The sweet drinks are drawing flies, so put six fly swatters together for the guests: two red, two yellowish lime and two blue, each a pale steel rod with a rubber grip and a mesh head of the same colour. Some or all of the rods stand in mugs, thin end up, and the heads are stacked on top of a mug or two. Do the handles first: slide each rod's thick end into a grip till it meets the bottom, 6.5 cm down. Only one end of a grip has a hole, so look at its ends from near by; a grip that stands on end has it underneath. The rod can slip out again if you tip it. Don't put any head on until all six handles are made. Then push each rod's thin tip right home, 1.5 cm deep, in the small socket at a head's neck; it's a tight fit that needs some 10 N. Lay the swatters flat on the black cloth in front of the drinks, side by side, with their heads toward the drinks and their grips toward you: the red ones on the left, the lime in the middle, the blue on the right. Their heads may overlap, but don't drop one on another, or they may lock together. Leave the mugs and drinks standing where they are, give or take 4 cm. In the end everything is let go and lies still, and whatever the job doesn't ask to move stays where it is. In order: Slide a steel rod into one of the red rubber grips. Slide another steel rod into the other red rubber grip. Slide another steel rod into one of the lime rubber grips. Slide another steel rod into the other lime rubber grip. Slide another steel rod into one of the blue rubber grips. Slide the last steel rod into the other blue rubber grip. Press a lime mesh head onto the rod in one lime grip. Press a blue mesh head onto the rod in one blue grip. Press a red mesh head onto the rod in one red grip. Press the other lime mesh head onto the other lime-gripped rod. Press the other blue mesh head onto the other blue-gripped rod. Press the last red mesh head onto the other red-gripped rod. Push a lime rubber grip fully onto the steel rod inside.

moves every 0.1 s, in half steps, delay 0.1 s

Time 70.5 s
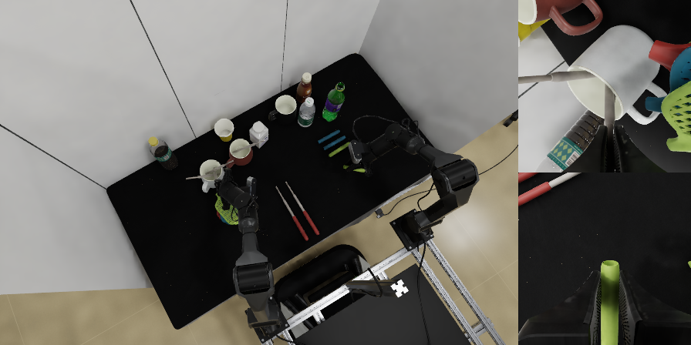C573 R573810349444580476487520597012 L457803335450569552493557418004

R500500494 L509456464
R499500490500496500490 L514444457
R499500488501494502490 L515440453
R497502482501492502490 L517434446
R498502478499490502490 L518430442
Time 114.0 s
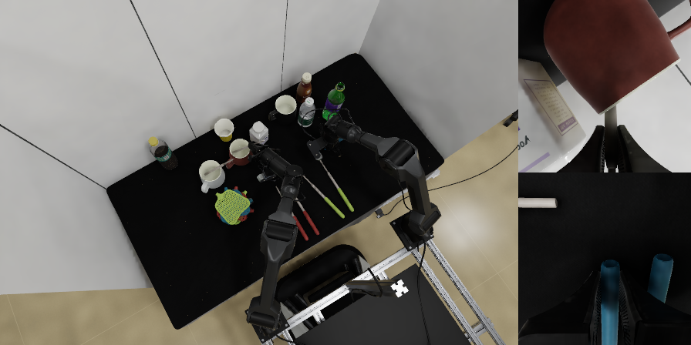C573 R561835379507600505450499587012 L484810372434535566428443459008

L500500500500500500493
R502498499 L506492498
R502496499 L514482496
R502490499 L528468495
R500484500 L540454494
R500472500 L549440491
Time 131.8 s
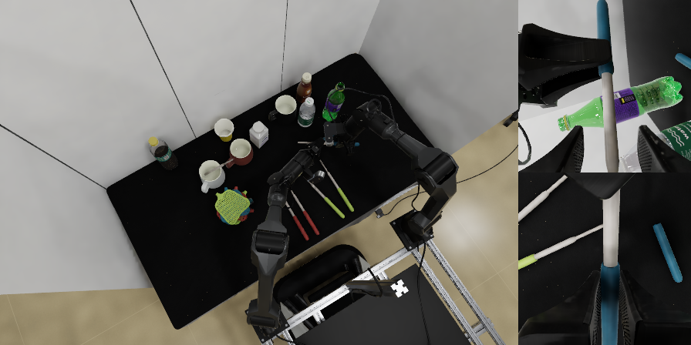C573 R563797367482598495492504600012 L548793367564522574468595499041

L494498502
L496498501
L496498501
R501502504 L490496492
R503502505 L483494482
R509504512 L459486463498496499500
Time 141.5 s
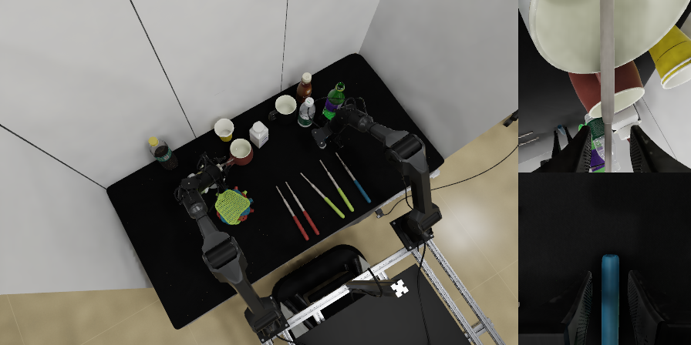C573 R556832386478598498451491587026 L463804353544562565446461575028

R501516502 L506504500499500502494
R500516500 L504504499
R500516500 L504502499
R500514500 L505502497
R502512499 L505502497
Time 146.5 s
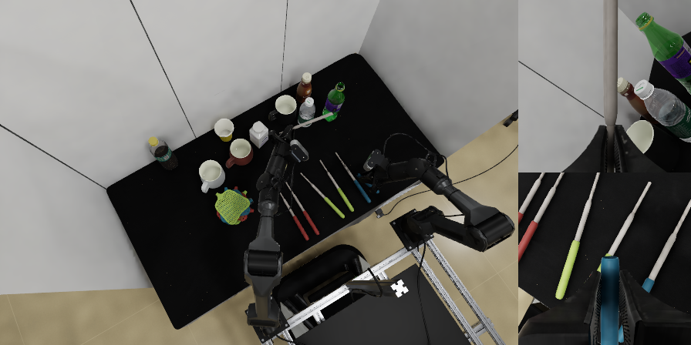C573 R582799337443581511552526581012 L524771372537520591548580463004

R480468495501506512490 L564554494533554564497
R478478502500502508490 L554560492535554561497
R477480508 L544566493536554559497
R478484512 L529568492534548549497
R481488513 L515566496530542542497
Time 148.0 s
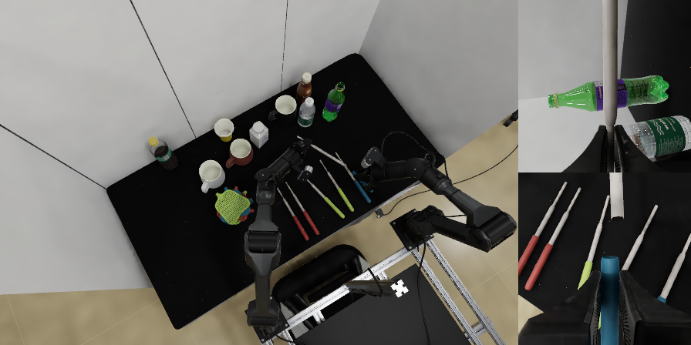C573 R577795338439578511552529580012 L539791368567524570481597484004

L500496500
hold
hold
hold
hold
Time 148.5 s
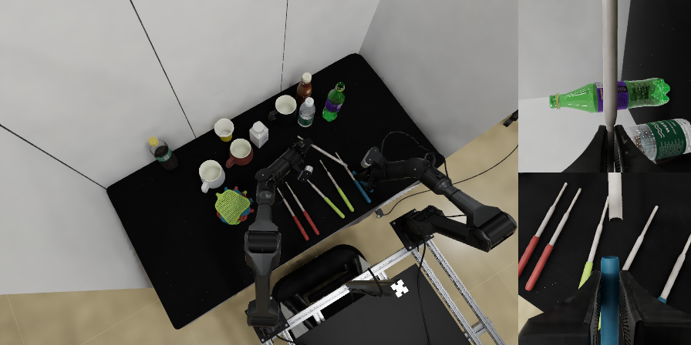C573 R577795338439578511552529580012 L539791367567524570483597483004

R494504508
R487506514
R480506520
R478506520
R481504515
R486502510
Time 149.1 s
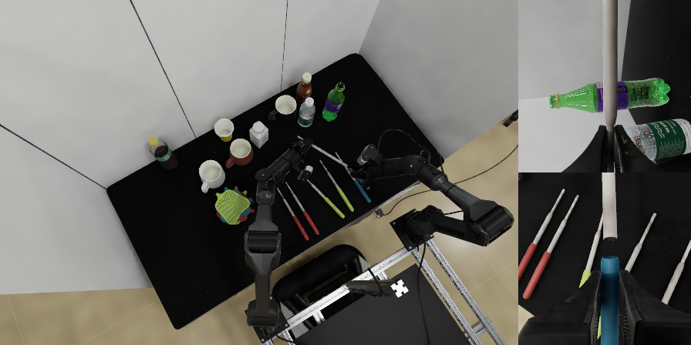C573 R574795341439578512553529580012 L539791367567524570483597483004

R491502504
R497504503
R498504501
hold
hold
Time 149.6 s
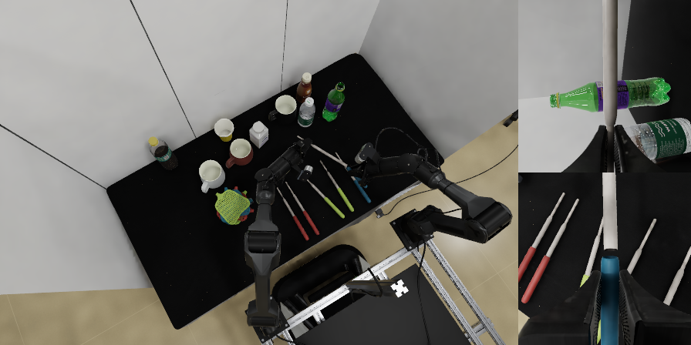C573 R572795342439578512552529580012 L539791368567524570483597484004

R500504500
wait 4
R497498503
R491496506
R491496506
R493496506
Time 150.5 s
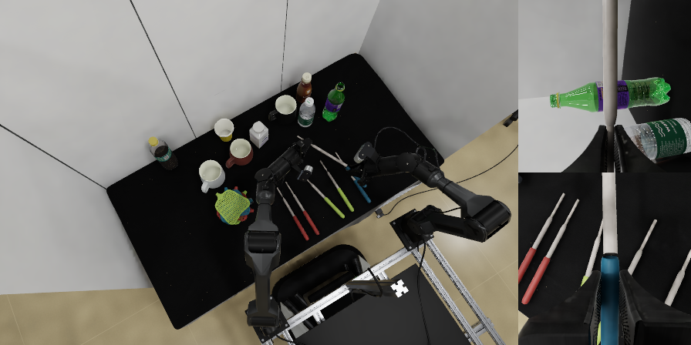C573 R572795342439578512552529580012 L539791368567524570483597484004

R497496505
R501494504
R503492503 L503500497
R506490500 L505502497
R506488500 L503502497
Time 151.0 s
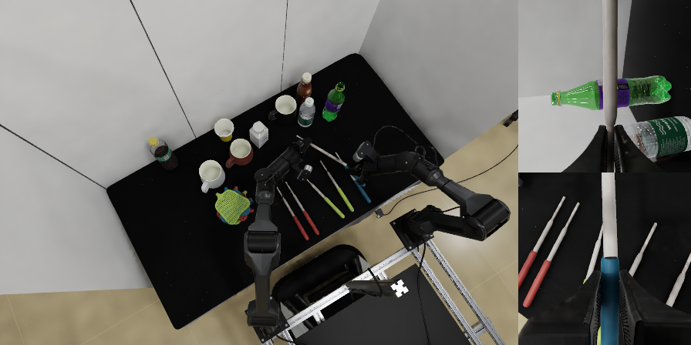C573 R571795343439578511552530580012 L538790368567523571483597484004

R508488500 L503504497
R506488500 L503504497
R506490500 L503504497
R506492500 L504504499
R504492501 L502504499
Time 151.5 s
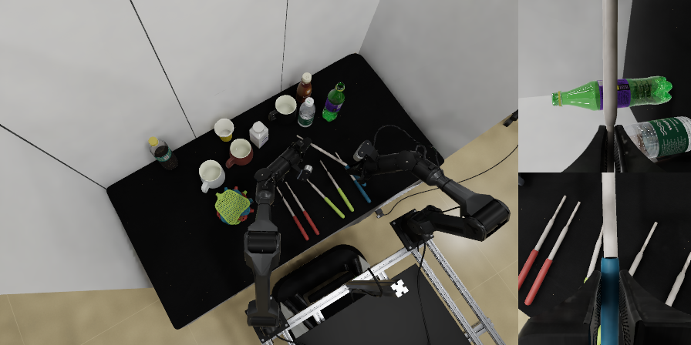C573 R571794343439578510552530580012 L538790368567523571483597484004

R504492501 L502504499
R504492501 L502504499
R504494501 L502504499
R502496499
hold
hold
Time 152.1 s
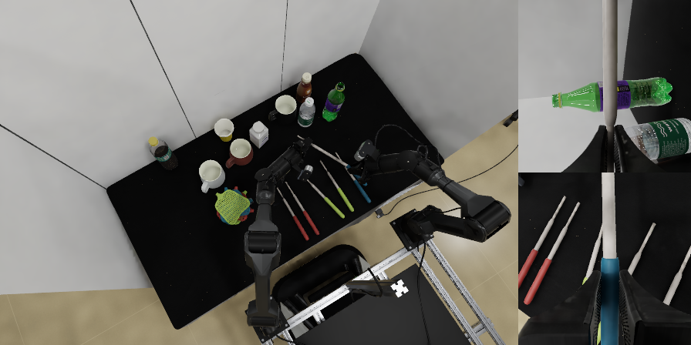C573 R572793343439578511552529580012 L539790368567523570483597484004

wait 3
R503502497
R507504494
R504512493
R500522492 L496502501
R498522494 L496502501
R499518496 L496502501
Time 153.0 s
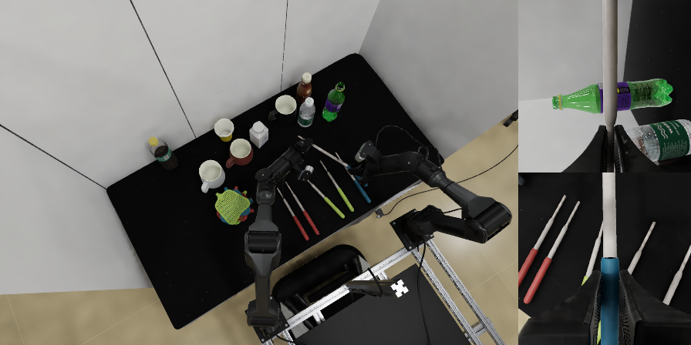C573 R572794343438578512552529580012 L539790367567523570483597484004

R501514496 L496500501
R501514496 L496500501
R501514496 L496498501
R501512496 L496498501
R501512498 L496498501
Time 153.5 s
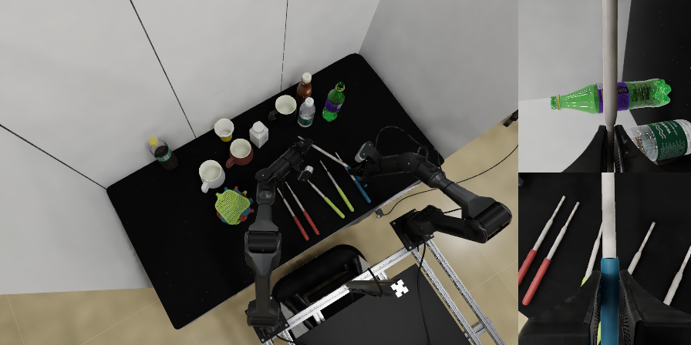C573 R572794342438578512552529580012 L539791367567524570482597484004

R501510498 L496496501
R499506498 L498498501
hold
hold
hold
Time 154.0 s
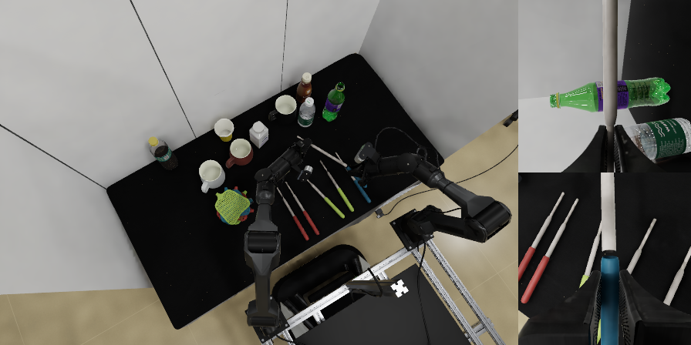C573 R572796342439578511552529580012 L539791367567524570483597484004

hold
R495498503
R491498506
R490496509
R490492511
R494488508
R498486507
R502484506
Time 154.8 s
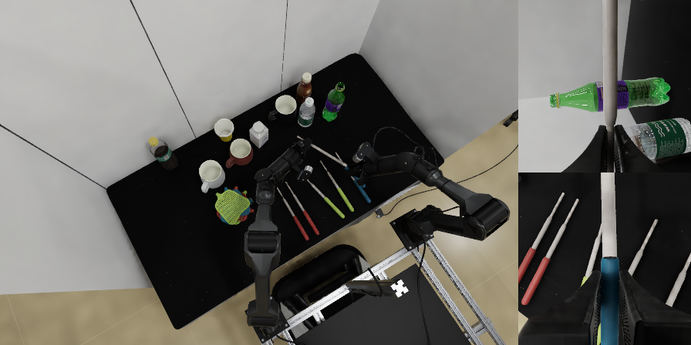C573 R571796342439579511553530580012 L539791367567524570483597484004

R503480505
R505478505
R505476505
R503478505
R503482503
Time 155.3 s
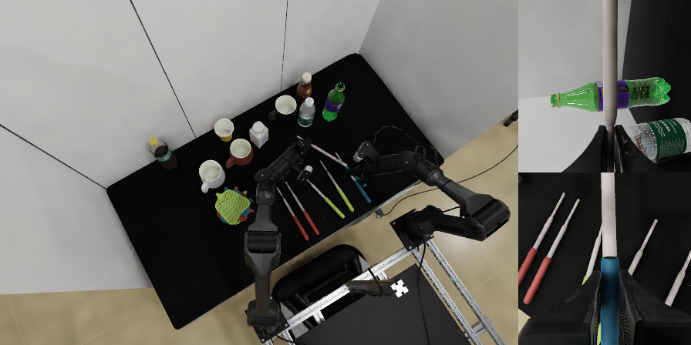C573 R572795342439579510552530580012 L539791367567524570483597484004

R503486503
R503486503
R503486503
R501488504
R501490504
R501494502
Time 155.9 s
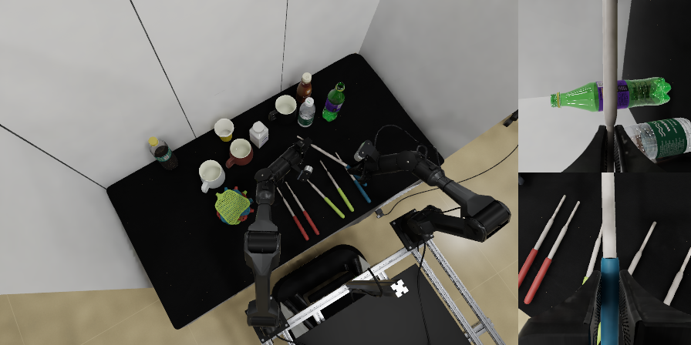C573 R572794343439579511552529580012 L539790367567524570483597484004

R501494502
R501496502
hold
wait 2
R503500497
R507502494
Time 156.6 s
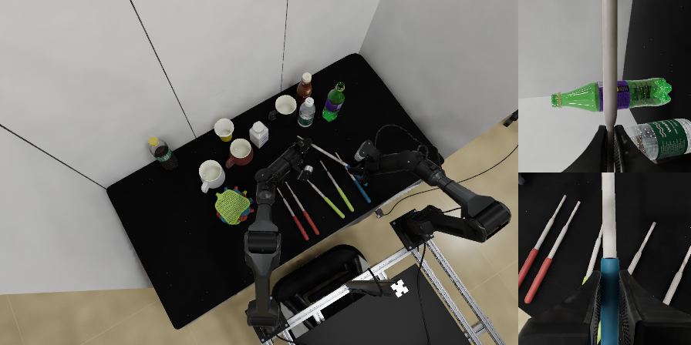C573 R572793343439578511552529580012 L539790367567523570484597483004

R504514493
R500526492
R498524492 L498502501
R498520494 L496502501
R499516496
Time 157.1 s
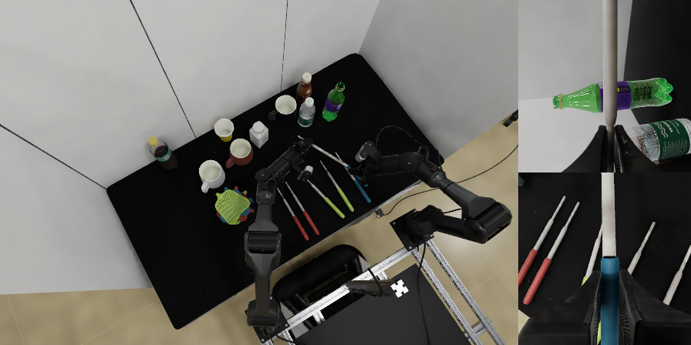C573 R572794342438578512552529580012 L539790367567523570482597485004

R499516496
R501514496
R501514496
R501514498
R501512498
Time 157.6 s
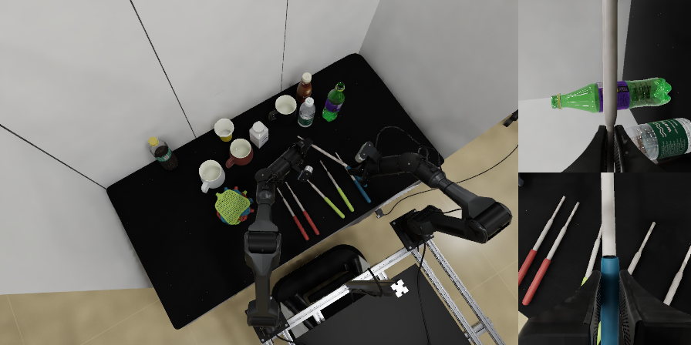C573 R572795342438578512553529580012 L539790367567524570482597484004

R499508498
hold
hold
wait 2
R495498503
R491496506
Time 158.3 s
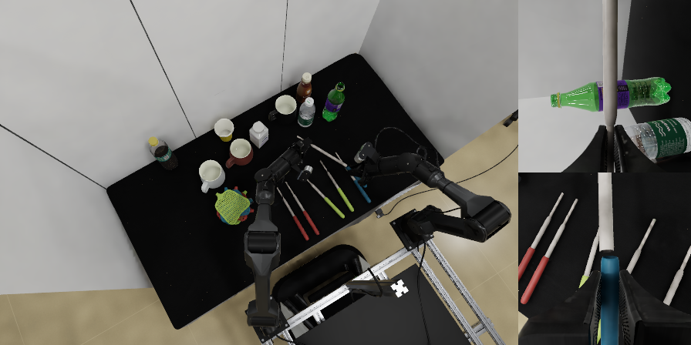C573 R572796342439578512552529580012 L539790367567524570483597484004

R490494509
R490488511
R495486512
R498486509
R502484508
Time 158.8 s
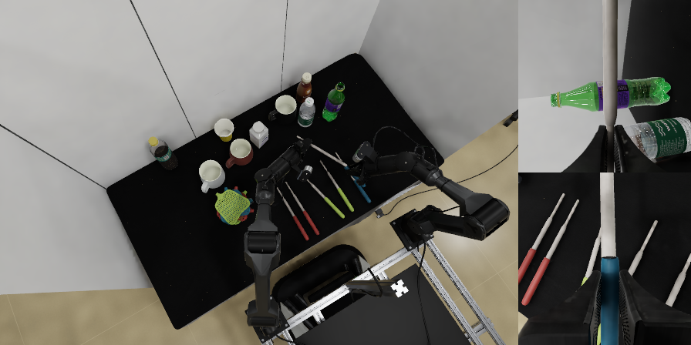C573 R571796343439578511552529580012 L538790367567524570483597483004

R504482507
R506478507
R506478507
R506480507
R503482505
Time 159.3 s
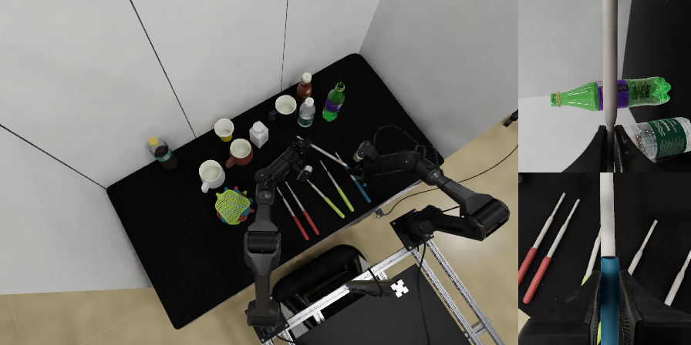C573 R572795343439579510552530580012 L538790367567524570483597483004

R502484506
R502484506
R502484506
R501488504
R501492504
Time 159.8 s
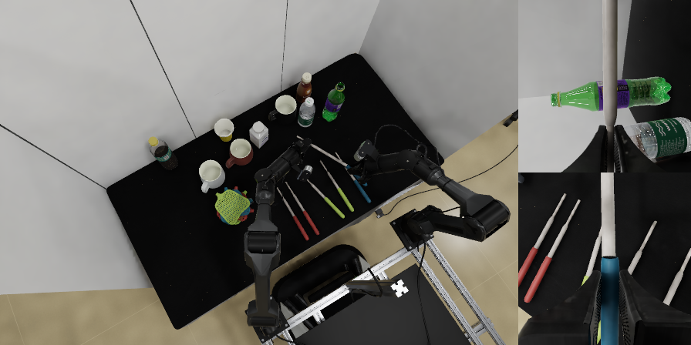C573 R572793343439579510552529580012 L538790368567524570483597483004

R501496504
R501496504
R499496504
R499498502
hold
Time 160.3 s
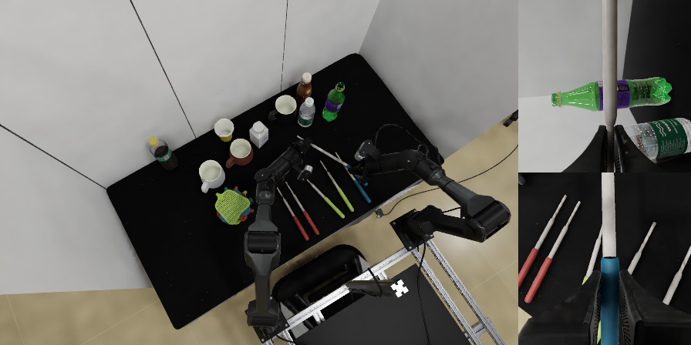C573 R572793343439579510552530580012 L539790368567523570484597483004

hold
R499498502499498496490
R499496502496496491490
R497496503490492484490
R495500503486490479490
R493502504483488475490 L502504499
R491502504483488474490 L504504499
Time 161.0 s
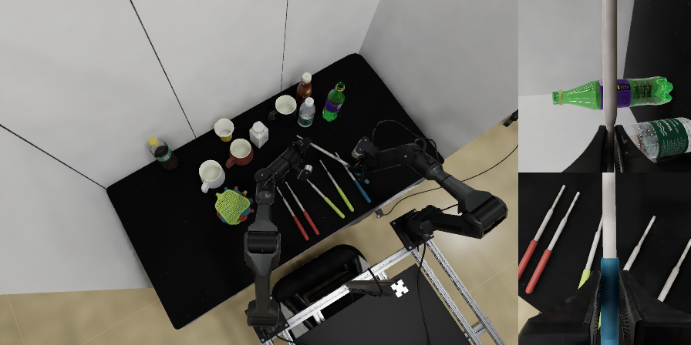C573 R572792344447585503551529581012 L538790368567523571484597483004

R490504503485488475490 L503504497
R490506501488490478490 L503504497
R494506500493494487490 L503504497
R496506499494498493490 L504504499
R498506499 L502502499
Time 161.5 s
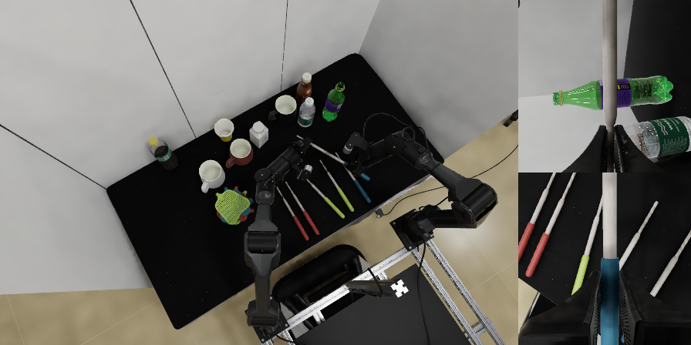C573 R570792345458590495550528582012 L538790368567523571483597484004

R497506497
R499506496
R499506496
R499506498
R499504498
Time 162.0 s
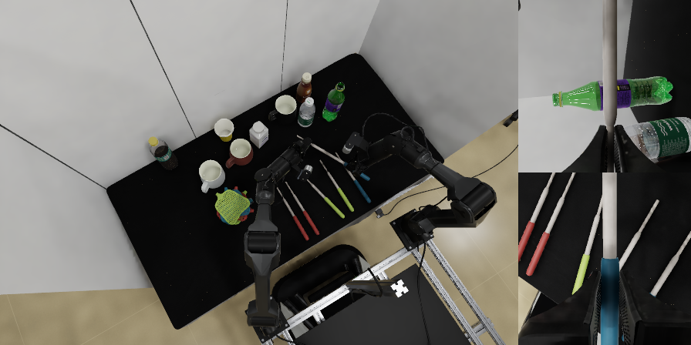C573 R570792345458591494550528582012 L539790368567523570483597484004

hold
hold
hold
R497502503503500503509 L505500497499498498509
R491502506504502507500 L511502493
R484500510506502509500 L518502489
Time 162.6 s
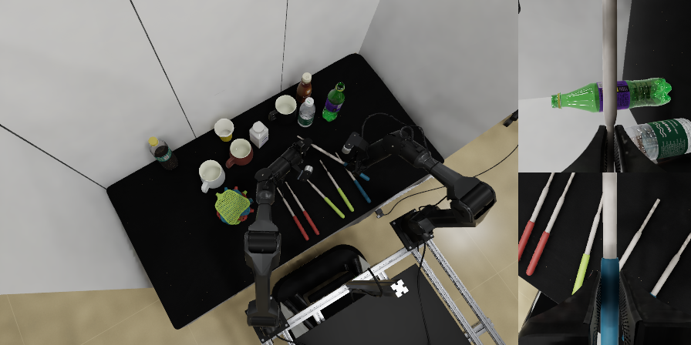C573 R570792345458591494550528582013 L539791367567524570483597483005

R475496515506502509500 L521500486
R470492520504502509500 L529496484
R465488524504504509500 L536496480
R463484526506504509500 L542492479503506497500
R463480524507504511500 L551490474503508497500
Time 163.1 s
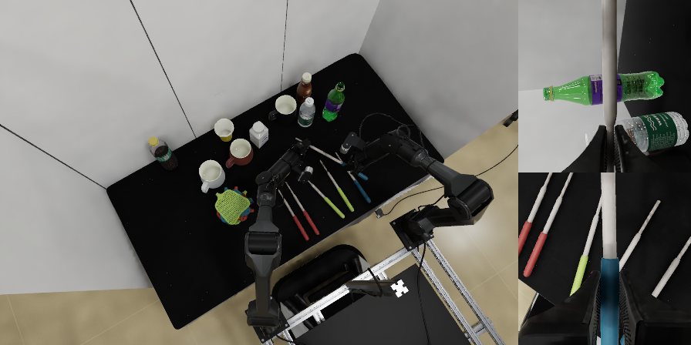C573 R568794346459591493549529582013 L537793367562525574483597481005

R471480522507504511500 L554488476503512497500
R480482518507504511500 L544488480503512497500
R488488511506504507500 L522488488503508497500
R493494506503504505500 L505490495
R493494504503502505500 L503490497
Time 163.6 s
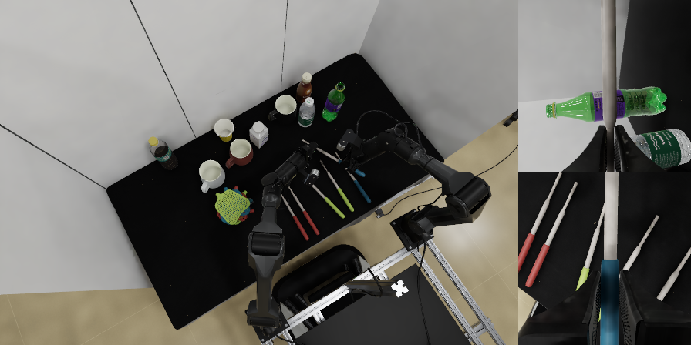C573 R566792348456590495549529582013 L544792365566524571483597482005

R495494503 L503490497
R495494503 L501490498
R495494503 L501490498
R497496503 L501492498
R499496502 L499494498
L500494500
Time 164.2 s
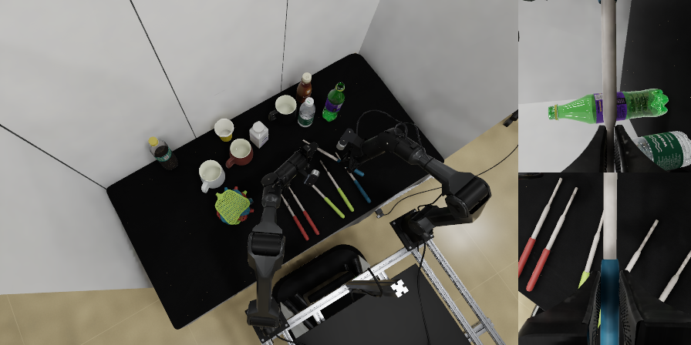C573 R565792349455589496550529582013 L544792364567524570483597483005

L498496501
hold
hold
hold
R500500500500500500490 L498500501500498500537
L498500501500498500537
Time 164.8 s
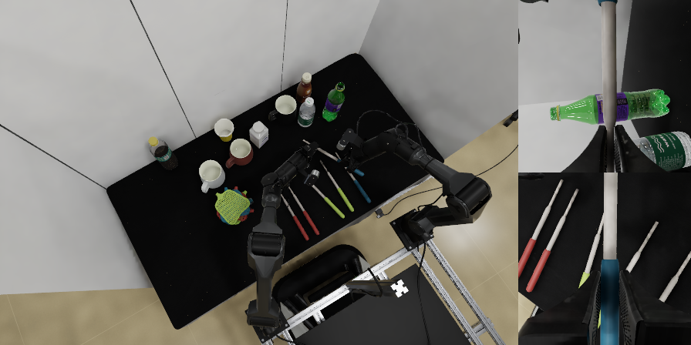C573 R564791349454589497549528582013 L544792364567524570482597484017

R501502496 L498498501499498498525
R502504493 L499496502499498498506
R503504495 L499496502
R503504495 L499496502
R503504495 L499496502
R508506500 L492494494
R512506505 L484492488
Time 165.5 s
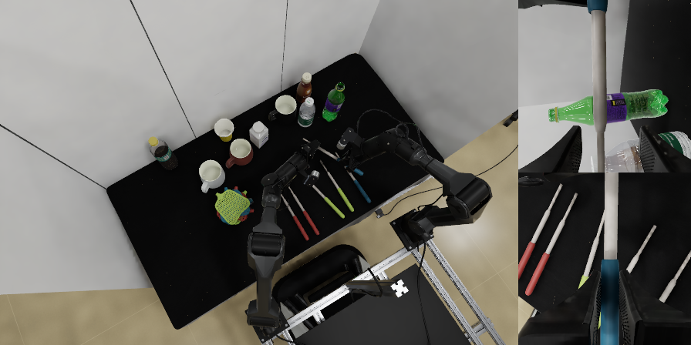C573 R564791349453588498549528582012 L544792363567524570482597484042

R524516514497504497490 L461486469494492493500
R539526521498508494490 L439480456489486490500
R556548518499518488490 L409472451473464476500
R571564512500526484490 L389466455457446464500
R584580513511538479490 L373472459449430453494
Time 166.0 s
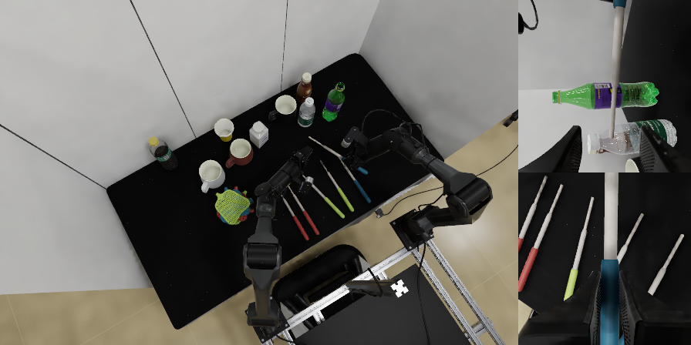C573 R571796351457590499555527579012 L535788355561526575491596474042

R593586515519544477490 L366482461445422448494
R595592515527544478490 L363496459447418446494
R593596515530540480490 L363504457448416443500
R587594508525534483490 L364512455454414442500
R581590502517530487490 L366516454456412443500
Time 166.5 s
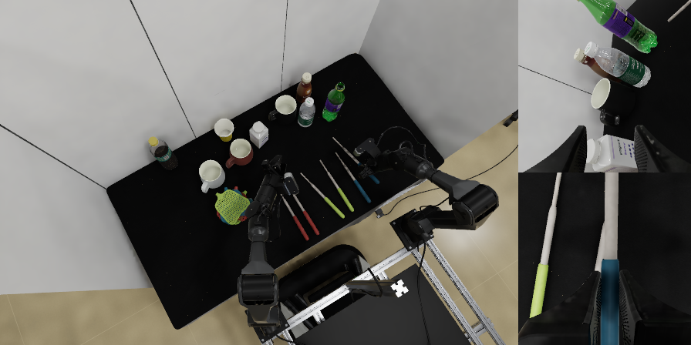C573 R591817352476595521579507561012 L508782346526539588550573453034

R570578492508524492490 L370520453460410442495
R560570486502520491490 L372524453464408441495
R539558490498512494490 L378528451468408442495
R522548496499508498490 L382532450471406444500
R508538500 L390534452473404445500
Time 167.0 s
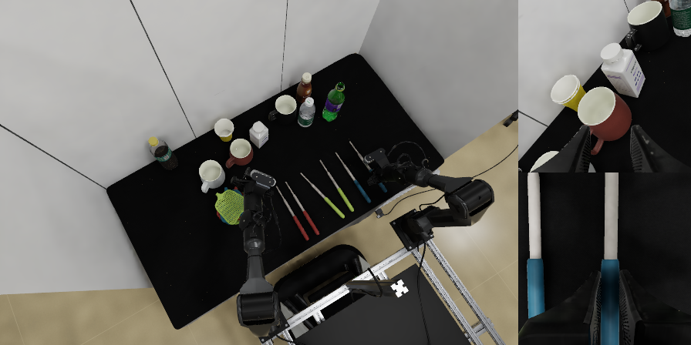C573 R602830349484595526586501550012 L484786338491557581593534486028

R504530501 L395530455476402446500
R502524499 L401532460477404452500
R502518499 L407540462478402454500
R504514499 L416556464478402456500
R503512497 L422562464477402460500
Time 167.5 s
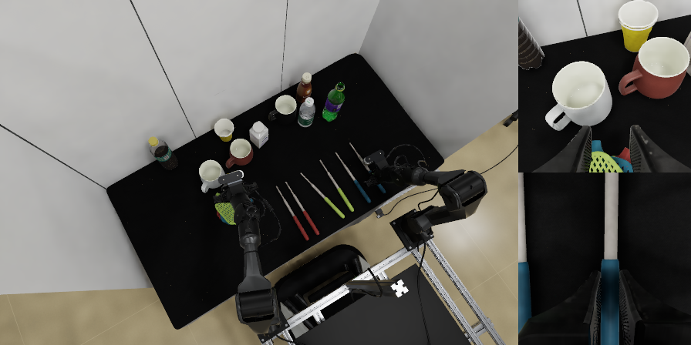C573 R602833350484595527587501550012 L465792330467575557588504547028

R503510497 L436566469479414468500
R503510497 L448568474481426476500
R503508497 L465558484488454487500
R503508497 L475550492493474496500
R503506497 L482530496496490499500
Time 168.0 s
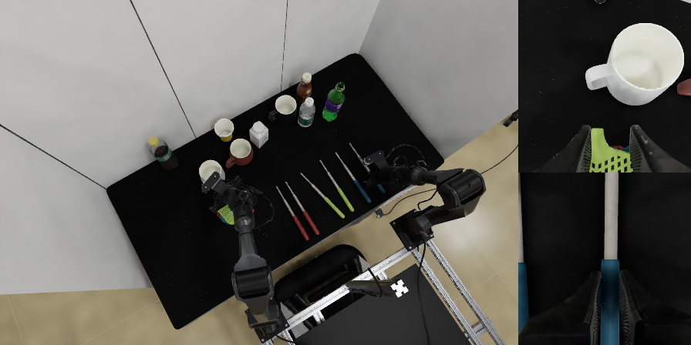C573 R602834350484595527587501550012 L457804326460585533559496580028

R503506497 L487516497497496503500
R503506497499500498515 L487506499
R501504498499500498515 L489506499
R501504498498500499512 L489506499
L489506499
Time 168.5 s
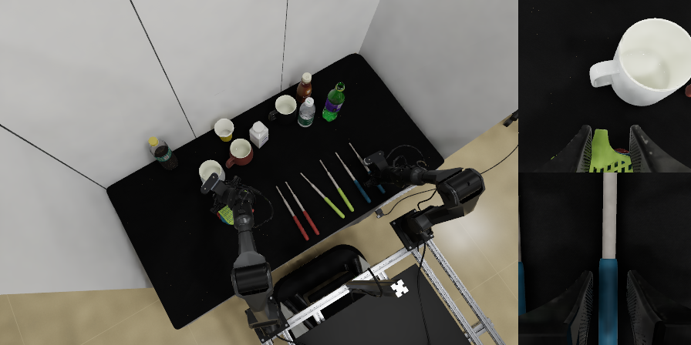C573 R602835350484595527587501550025 L456805326459586532558497582028

L491504498
L494504500
hold
hold
hold
